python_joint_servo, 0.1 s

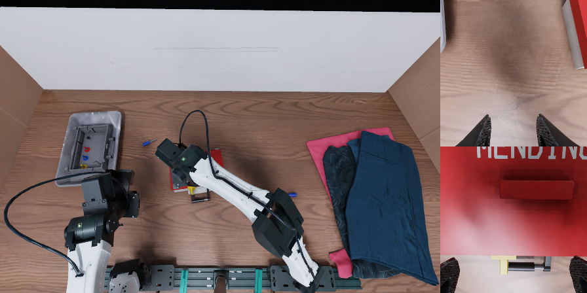R joints 53 126 110 -66 7 41, 302 102 113, 20 5 -98, 18 -98 -1, 79. L joints 10 52 41 -50 4 12, 225 287 161, 50 5 -86, -1 -100 -6, 32. Camera 41 18 876, 45 -1 -89, 0 -100 1
right.servo_j([0.917, 2.191, 1.927, -1.144, 0.123, 0.723])
right.gripper.move(0.079)
left.servo_j([0.182, 0.901, 0.717, -0.868, 0.062, 0.216])
left.gripper.move(0.032)

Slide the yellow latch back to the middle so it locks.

right.servo_j([0.944, 2.137, 1.857, -1.123, 0.102, 0.773])
right.gripper.move(0.038)
left.servo_j([0.187, 0.902, 0.742, -0.878, 0.071, 0.227])
